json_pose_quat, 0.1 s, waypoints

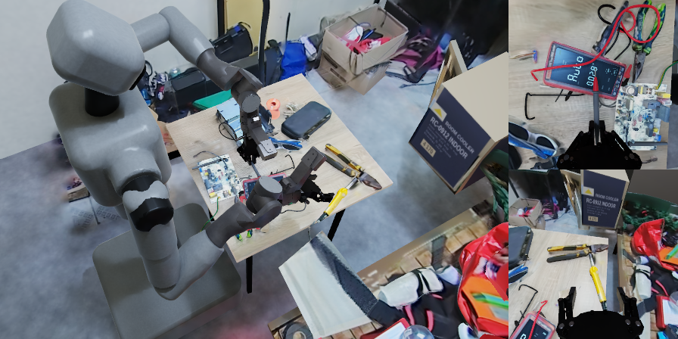R 475 -247 150, 82 8 -57, 12 -99 4, 70. L 360 -22 69, -7 -21 -97, -100 6 6, 9. Camera -4 -684 1177, 27 48 -84, 88 -48 1
{"right": {"position": [0.475, -0.247, 0.150], "rotation": [0.012, -0.883, -0.063, -0.466], "gripper": 0.070}, "left": {"position": [0.360, -0.022, 0.069], "rotation": [0.100, 0.683, -0.722, 0.053], "gripper": 0.009}}

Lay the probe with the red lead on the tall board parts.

{"left": {"position": [0.333, -0.021, 0.068], "rotation": [0.109, 0.765, -0.633, 0.059], "gripper": 0.000}}
